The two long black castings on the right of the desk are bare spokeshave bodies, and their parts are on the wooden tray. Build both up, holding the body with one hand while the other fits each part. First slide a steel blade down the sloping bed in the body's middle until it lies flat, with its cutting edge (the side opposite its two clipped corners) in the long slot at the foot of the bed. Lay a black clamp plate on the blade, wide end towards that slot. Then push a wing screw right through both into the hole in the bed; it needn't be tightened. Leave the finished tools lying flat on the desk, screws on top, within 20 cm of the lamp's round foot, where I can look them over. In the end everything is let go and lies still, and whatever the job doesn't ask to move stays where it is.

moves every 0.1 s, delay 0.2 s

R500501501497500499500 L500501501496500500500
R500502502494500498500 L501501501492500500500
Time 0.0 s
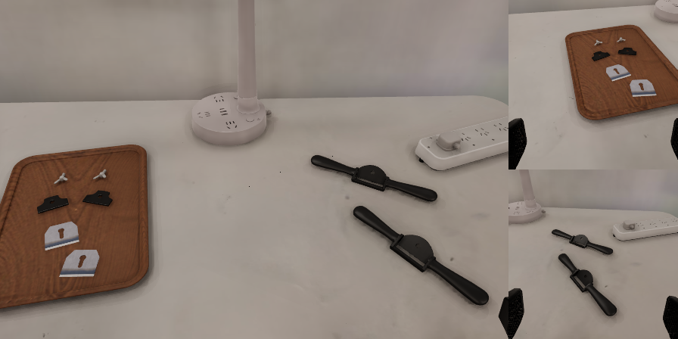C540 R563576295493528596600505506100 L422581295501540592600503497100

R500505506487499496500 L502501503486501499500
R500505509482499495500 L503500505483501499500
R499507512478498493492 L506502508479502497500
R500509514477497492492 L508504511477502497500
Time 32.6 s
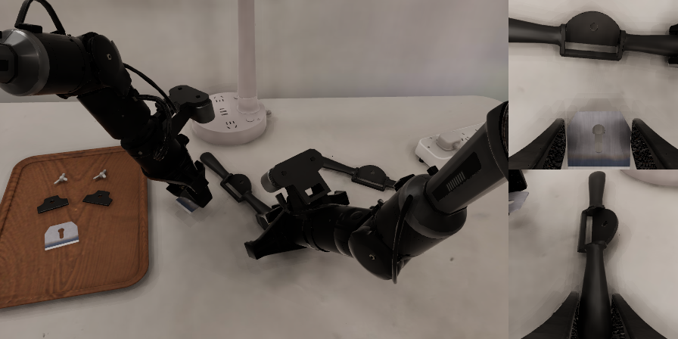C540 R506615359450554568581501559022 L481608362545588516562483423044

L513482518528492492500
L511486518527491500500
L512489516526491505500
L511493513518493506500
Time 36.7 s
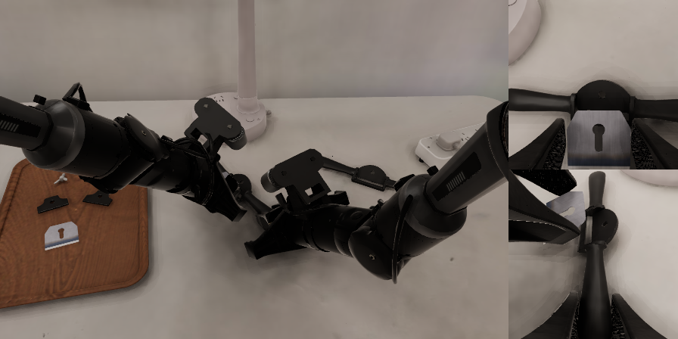C540 R506615359450554568581501559022 L491610370540570560568522430044

L500501499499500499500
hold
hold
hold
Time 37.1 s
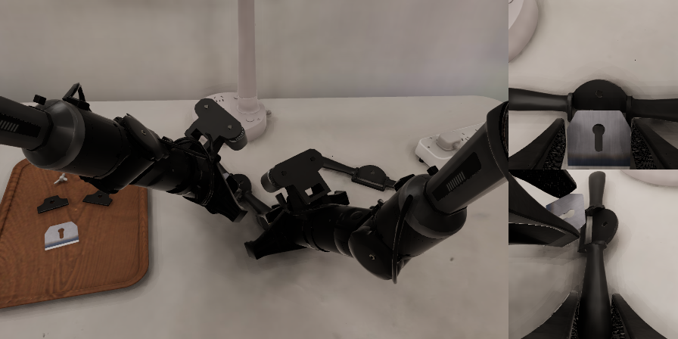C540 R506615359450554568581501559022 L491610369540570559568521430044

hold
L503499506500501499500
L507499511500501498500
L512499516500501497500
L513502517500501497500
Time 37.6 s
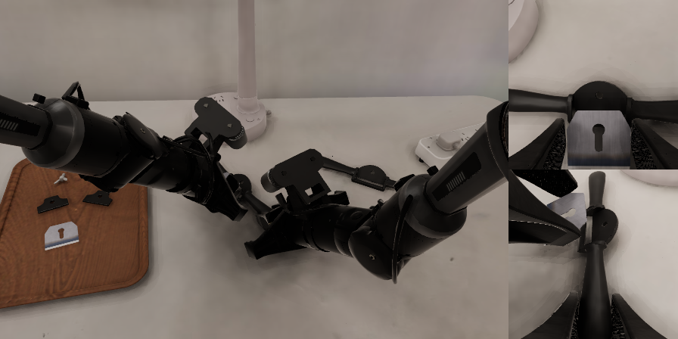C540 R506615359450554568581501559022 L491609370541569559568520429044

L509504511
L508506509499501499500
L508506509499501499500
L507505507
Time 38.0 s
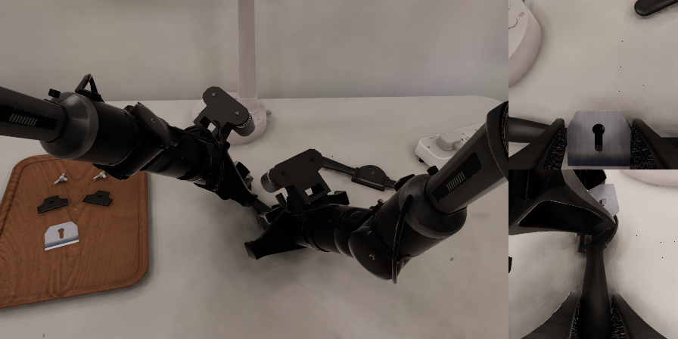C540 R506615359450554568581501559022 L495609375544567559568518429044

L505506504
L504507502
L504507500
L505506498
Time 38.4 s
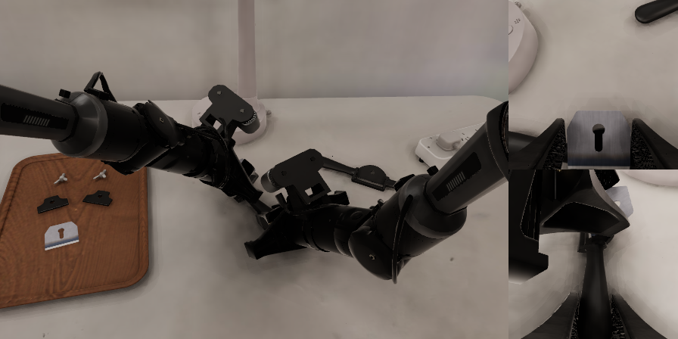C540 R506615359450554568581501559022 L497609377545567559568517429044

L504504497
L505503497501501500500
L504504497498504499500
L503505498495506497500
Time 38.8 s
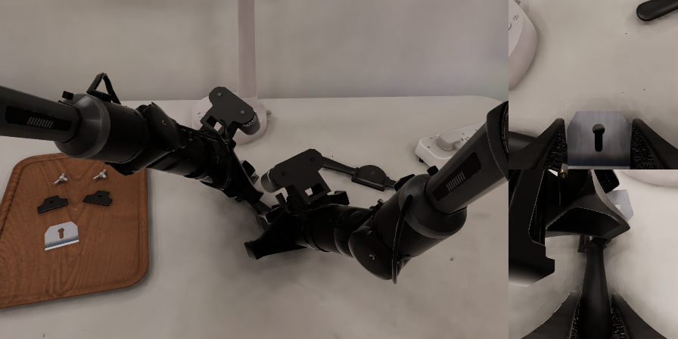C540 R506615359450554568581501559022 L497610377545567559568516429044

L503505498493507496500
L501506500492507495500
L500507500492506495500
L500507499493506495500
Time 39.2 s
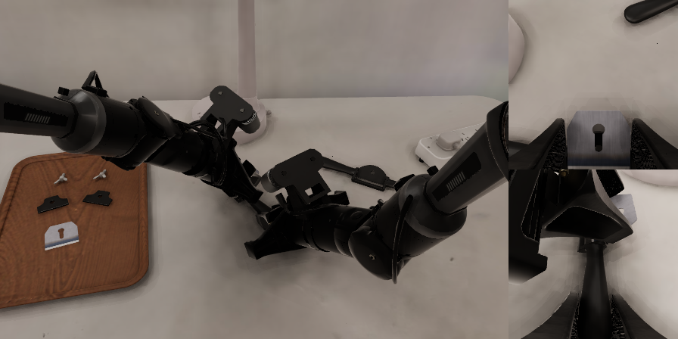C540 R506615359450554568581501559022 L498610377551568553564511424044

L499507498496504497500
L498507498498502499500
L498506498
L498506498
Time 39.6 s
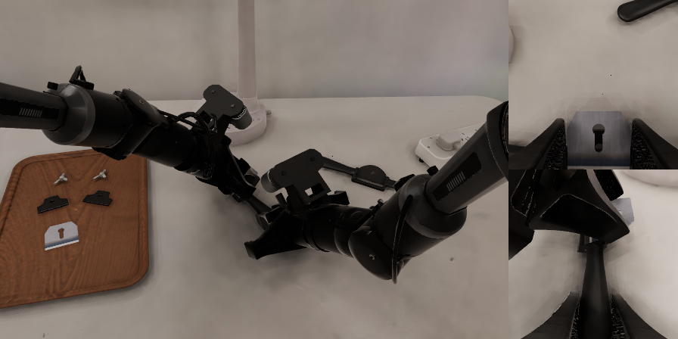C540 R506615359450554568581501559022 L498611377557569546561503421044

L497506498
L497507498
L497506498
L498506498
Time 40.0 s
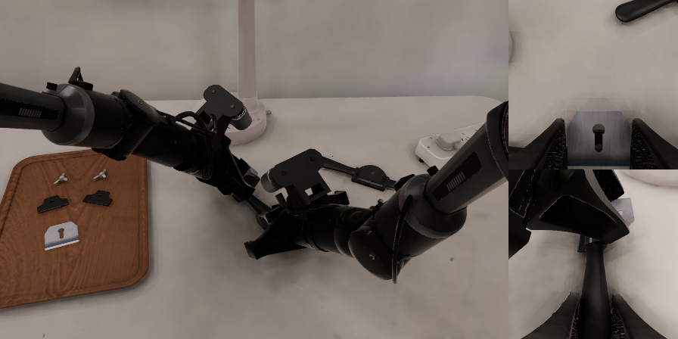C540 R506615359450554568581501559022 L498611377557568546560503420044

L498506498
L498505499
L499504499
L500503500
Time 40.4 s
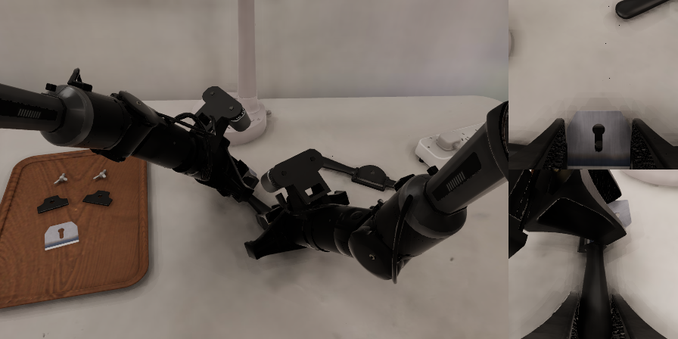C540 R506615359450554568581501559022 L498612376557569545560503420044

hold
hold
hold
L500501500500500500514
L500501500500500500508
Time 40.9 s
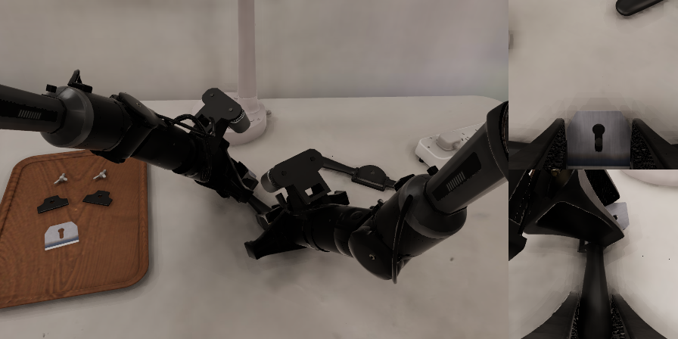C540 R506615359450554568581501559022 L498612376557569545560503420044

hold
hold
L500498500
L500498500
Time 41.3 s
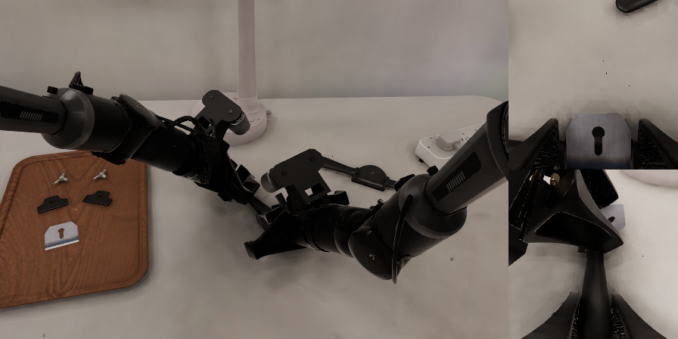C540 R506615359450554568581501559022 L498613376557569545560502420053

hold
L498492498
L495485496
L484479494496497499500
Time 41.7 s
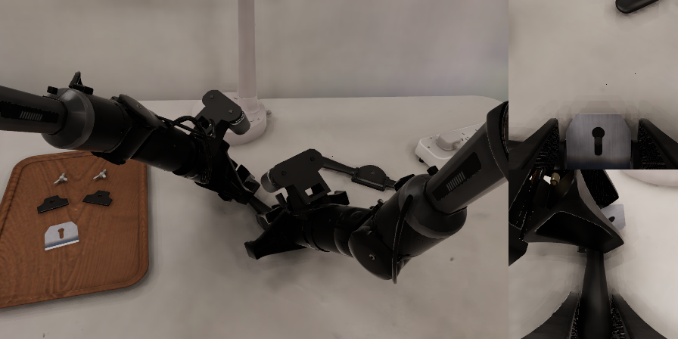C540 R506615359450554568581501559022 L498613376557569545560503420053

L474474492492495498500
L464481492487490496500
L459491491482488496500
L457498491480486497495
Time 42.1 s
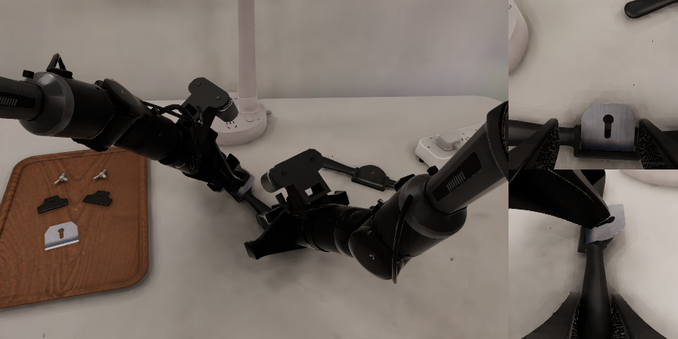C540 R506615359450554568581501559022 L492607375555570545564499423053

L456501491480485498495
L456499492481484499494
L457498493482483500500
L457497494483482501500
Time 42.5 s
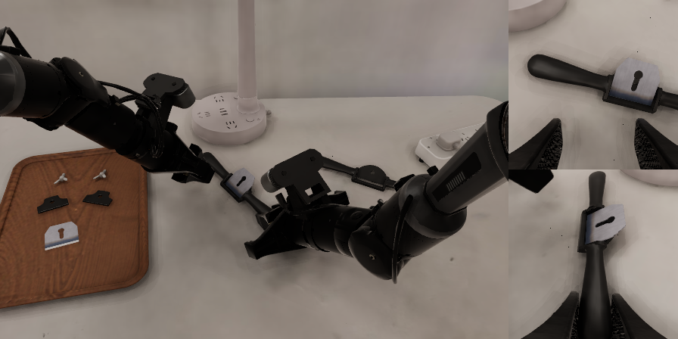C540 R506615359450554568581501559022 L478606373551577538575481437048

L457496495484482502500
L457495495485481503495
L457496495485481504495
L457496495486480505500
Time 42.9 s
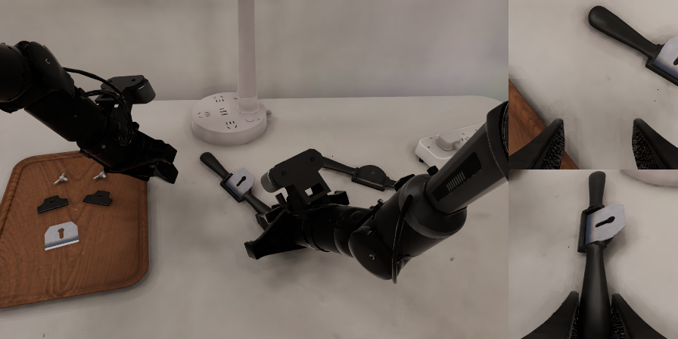C540 R506615359450554568581501559022 L465607371544584532586471458045

L458496496486480506500
L458496496487479507500
L458497496488479508500
L459500495489478509495
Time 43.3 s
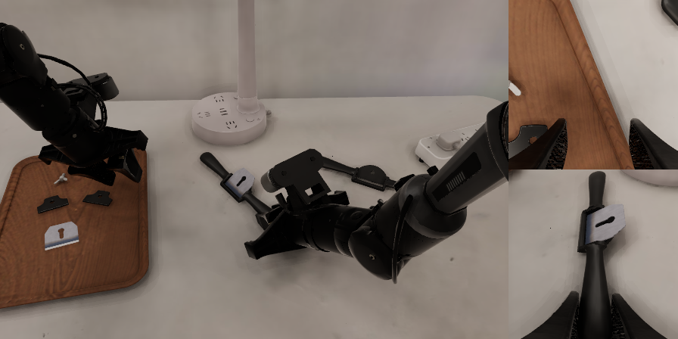C540 R506615359450554568581501559022 L452606370533590527594471483042

L458501495490478510495
L459503495490478511494
L460504495491479511495
L471503496493485508500
